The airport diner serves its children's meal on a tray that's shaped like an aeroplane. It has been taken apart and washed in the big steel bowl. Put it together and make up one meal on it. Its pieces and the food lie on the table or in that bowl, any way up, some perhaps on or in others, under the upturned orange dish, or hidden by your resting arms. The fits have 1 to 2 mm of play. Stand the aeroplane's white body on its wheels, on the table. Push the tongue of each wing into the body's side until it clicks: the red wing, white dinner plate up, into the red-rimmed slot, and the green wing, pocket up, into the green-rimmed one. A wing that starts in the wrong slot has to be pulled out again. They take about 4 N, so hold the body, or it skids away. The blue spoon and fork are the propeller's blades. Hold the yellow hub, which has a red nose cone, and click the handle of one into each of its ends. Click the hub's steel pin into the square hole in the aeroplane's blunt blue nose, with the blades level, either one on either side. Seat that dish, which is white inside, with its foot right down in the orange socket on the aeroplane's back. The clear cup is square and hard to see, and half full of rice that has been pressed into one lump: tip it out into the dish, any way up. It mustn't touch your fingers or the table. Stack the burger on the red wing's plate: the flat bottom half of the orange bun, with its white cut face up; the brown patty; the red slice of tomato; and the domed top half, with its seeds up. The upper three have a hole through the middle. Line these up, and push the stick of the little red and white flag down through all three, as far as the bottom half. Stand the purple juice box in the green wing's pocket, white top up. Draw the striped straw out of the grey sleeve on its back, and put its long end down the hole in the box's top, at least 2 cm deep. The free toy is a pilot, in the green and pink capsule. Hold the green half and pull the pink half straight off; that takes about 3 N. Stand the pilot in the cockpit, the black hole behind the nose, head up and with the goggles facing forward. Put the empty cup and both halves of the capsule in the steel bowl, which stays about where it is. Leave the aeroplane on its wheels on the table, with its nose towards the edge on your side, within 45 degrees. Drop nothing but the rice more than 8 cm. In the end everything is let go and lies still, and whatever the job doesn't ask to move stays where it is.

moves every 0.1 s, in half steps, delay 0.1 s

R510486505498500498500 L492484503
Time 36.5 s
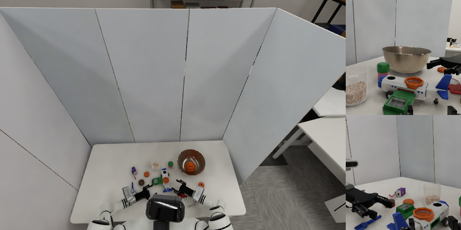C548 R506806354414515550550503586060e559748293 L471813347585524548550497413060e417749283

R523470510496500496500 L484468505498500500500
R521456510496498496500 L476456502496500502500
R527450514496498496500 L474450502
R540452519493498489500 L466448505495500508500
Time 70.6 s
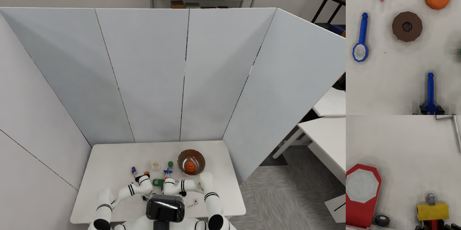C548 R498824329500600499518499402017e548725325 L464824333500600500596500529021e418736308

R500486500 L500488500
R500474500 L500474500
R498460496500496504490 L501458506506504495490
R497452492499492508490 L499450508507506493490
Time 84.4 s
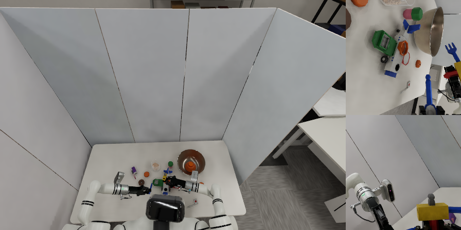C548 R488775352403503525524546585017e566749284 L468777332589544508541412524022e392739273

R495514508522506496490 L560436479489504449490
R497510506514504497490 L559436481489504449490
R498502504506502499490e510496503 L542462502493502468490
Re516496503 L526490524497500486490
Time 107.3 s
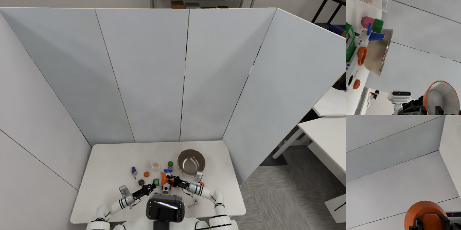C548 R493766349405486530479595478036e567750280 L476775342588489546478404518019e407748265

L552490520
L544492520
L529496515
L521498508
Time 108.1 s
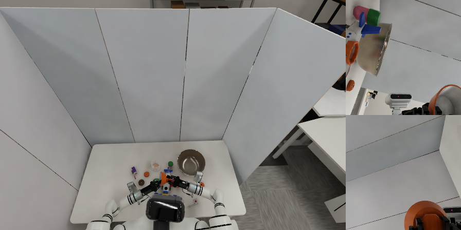C548 R493766349405486530479595478036e567750280 L487773346589488545477404518013e410749268

hold
hold
hold
hold
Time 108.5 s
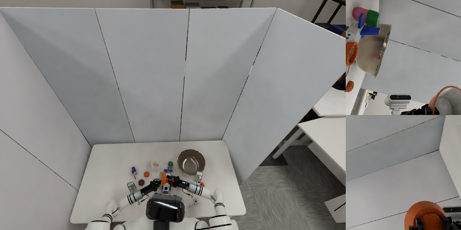C548 R493766349405486529480595478036e567750280 L487773347588487545477404518004e409749268

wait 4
R502498500500500500515
R502498500500500500515
R500500500500500500512
L502496502
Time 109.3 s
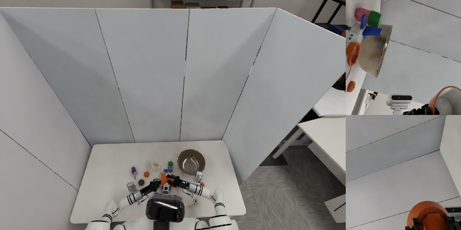C548 R493765349405486530479595478048e567750280 L487773347588488546477404519004e409749268

L502496502
L502496500
L502496500
L502496500
L502496500
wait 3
R512502495
R525504492
R541504490
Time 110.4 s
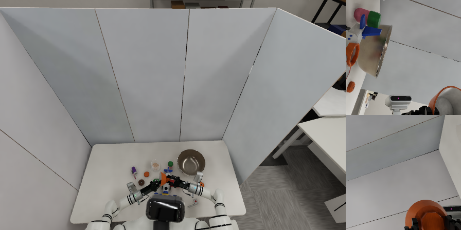C548 R494766349405486529479595478049e567750280 L487773347588488546477404518004e409749268

R547504490
R549506492504500496500 L492506503497504514497
R550508494509498493500 L482510506496506526497
R544506500517492484500 L467522509498506540497
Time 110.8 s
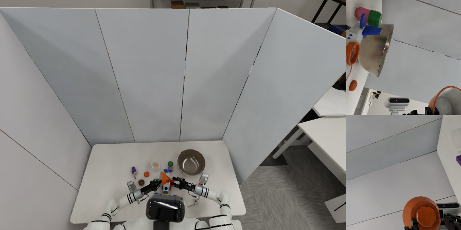C548 R503768346405488528481596480049e572748281 L487773347590493544483404520004e406747268

R539506505520488478500 L462530507496506549497
R537506513526484472500 L463528511501508552497
R537508515529482467500 L465528513503508552497e416426546
R536506517533482465500 L467528517505510552497
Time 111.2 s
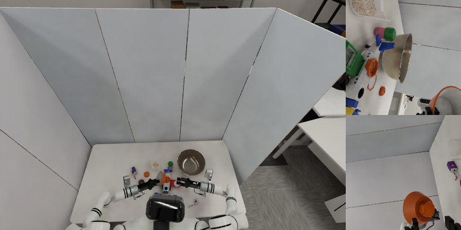C548 R511769347402500518499600495049e579743288 L481777349589523539515404523004e391737271

R535510515533482465500 L470528521507514554497
R536508517533482465500 L476526528513516553497
R538508517533482465500 L485524531515518551497
R538508517533482465500 L491524535516518549497
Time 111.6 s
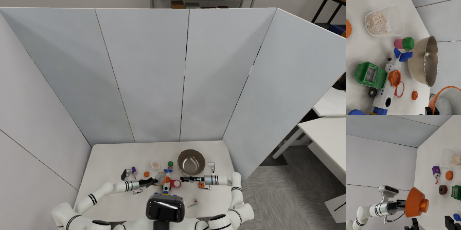C548 R518771350403521508523595520049e586735296 L478784351579553531550415518004e381718289

R538510517531482465500 L498520542520520548497
R536508519533482465500 L515520551520522546497
R536508519533482465500 L529514560522524546497e591440600
R538508517533482465500 L550514566524524544497e583516559
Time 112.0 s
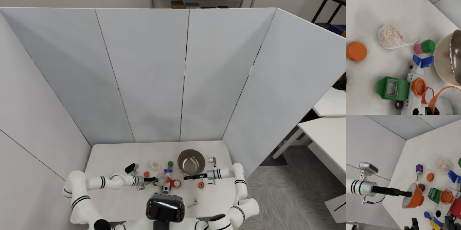C548 R525774353410544503540579545049e591729299 L478791357561575526576436507004e391697315

R538508517533482465500 L547544558518520549497
R538508519533482465500 L533548529509512529497
R538508519533482465500 L527536506505506508497e528550504
R538508517533482465500e510488497 L500536500e501552488
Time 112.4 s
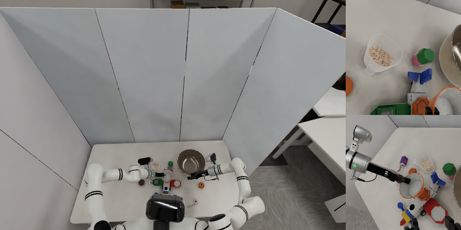C548 R532775357423564505550554568049e595723300 L486798366544585529589456492004e407700325

R538508517533482465500e509492493 L498528498
R531508513527484469500 L498514502
R527506512522488474500 L500502504
R521504508517492482500 L498500504
